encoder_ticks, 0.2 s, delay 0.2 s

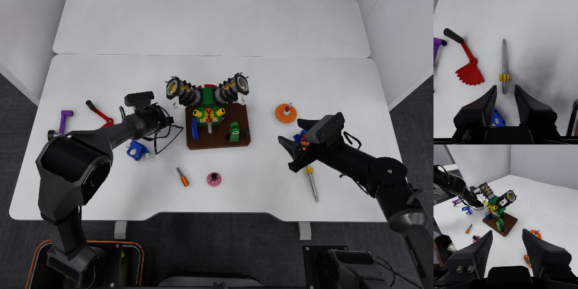R joints -1 63 -34 72 38 -95, 291 -184 236, 65 58 -49, 67 -74 0, 60. L joints -23 119 -68 41 43 -73, 398 229 35, 32 35 -88, 33 -91 -24, 35. Camera -1 3 849, 39 -1 -92, 1 -100 2
2037,2769,1662,2867,2483,972,60,1785,3401,1272,2517,2536,1219,35

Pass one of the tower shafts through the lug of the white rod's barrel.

2037,2769,1662,2867,2483,972,60,1796,3420,1271,2527,2523,1211,34
